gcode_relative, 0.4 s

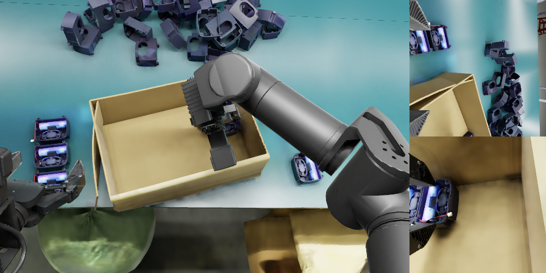R 519 -111 47, 29 -27 -92, -20 92 -34, 56. L 369 224 201, 79 -12 -60, -14 -99 2, 108. Camera 144 -7 850, 38 -8 -92, -1 -100 8

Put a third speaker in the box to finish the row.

T1 G91 G1 X-11.1 Y6.6 Z41.2 A0.5 B-0.2 C-3.4 S56.2
